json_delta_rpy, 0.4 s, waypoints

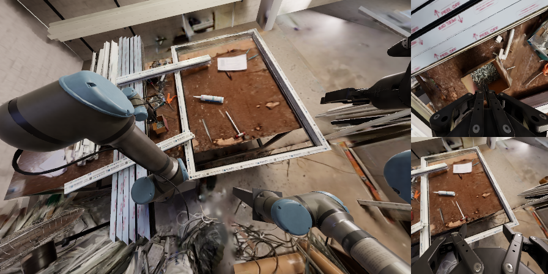R 379 -368 568, 48 0 -87, 2 -100 1, 87. L 460 507 128, 0 -1 -100, 100 -3 0, 6. Camera 84 -5 904, 35 12 -93, 14 -99 -8

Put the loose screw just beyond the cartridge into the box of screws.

{"left": {"position": {"x": 5.8, "y": 2.3, "z": -38.2}, "rotation": {"roll": 0.2, "pitch": -0.1, "yaw": 0.0}, "grip": 0.00}}
